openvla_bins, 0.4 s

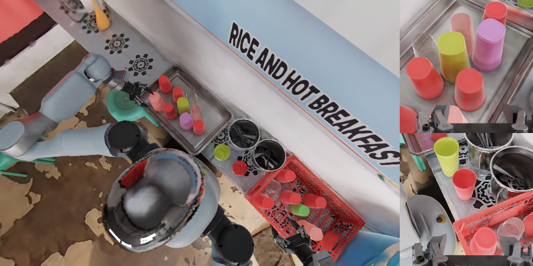R 297 333 755, -18 -28 94, 94 -33 9, 68. L -242 -163 1008, 52 27 81, -18 96 -21, 69. Camera 1142, -1 -22 -98

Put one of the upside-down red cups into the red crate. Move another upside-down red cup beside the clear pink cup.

84 66 166 131 111 61 171 151 129 154 129 120 148 169
